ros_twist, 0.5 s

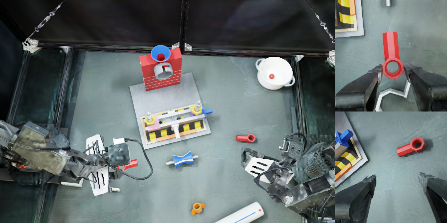R 16 -223 106, 70 20 -69, -19 -88 -44, 56. L -50 168 140, 13 -47 -87, -96 -27 0, 27. Camera -180 24 943, 36 2 -93, 5 -100 0

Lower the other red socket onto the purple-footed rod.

right_twist: {linear: {x: 0.038, y: -0.011, z: -0.019}, angular: {x: 0.09, y: 0.41, z: -0.55}}
right_gripper: {position: 0.051}
left_twist: {linear: {x: 0.000, y: 0.000, z: 0.000}, angular: {x: 0.00, y: 0.00, z: 0.00}}
left_gripper: {position: 0.000}
